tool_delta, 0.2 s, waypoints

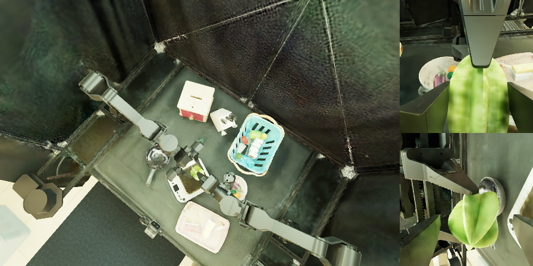R 9 792 35, -68 38 63, 30 92 -23, 61. L -8 793 54, 70 36 -62, -67 4 -74, 41. Camera 971, 0 96 26, 100 0 0

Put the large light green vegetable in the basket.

R500499518500499500499 L500500500500500500489
